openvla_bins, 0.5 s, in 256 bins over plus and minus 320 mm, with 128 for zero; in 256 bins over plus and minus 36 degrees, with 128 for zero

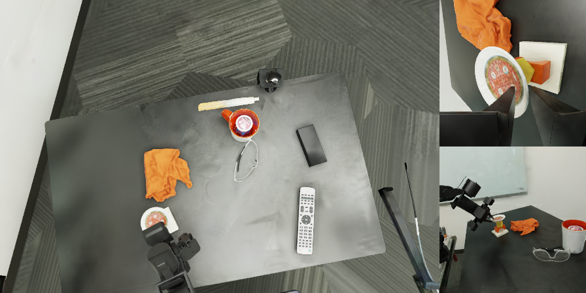R -164 253 1085, -31 -43 85, 34 79 52, 15. Camera 1211, -1 -17 -99

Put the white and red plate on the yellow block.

130 130 122 128 128 128 51
